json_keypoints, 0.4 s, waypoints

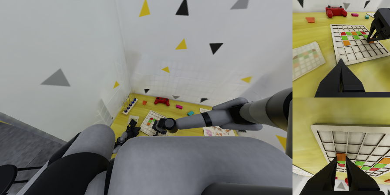R 327 -56 24, 15 -23 -96, 49 86 -13, 23. L 339 115 21, 59 -64 -49, -67 -73 14, 0. Base. Camera 63 61 664, 69 0 -72, 0 -100 0
{"right": {"points": [308.8, -28.7, 139.9, 316.2, -74.8, 27.2, 337.5, -37.4, 21.7]}, "left": {"points": [268.4, 192.1, 79.3, 332.6, 107.7, 22.2, 346.0, 122.3, 19.4]}, "base": [0.0, 0.0, 0.000]}

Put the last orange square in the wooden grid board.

{"right": {"points": [307.9, -25.1, 140.4, 311.9, -77.1, 28.4, 340.2, -26.6, 21.2]}}
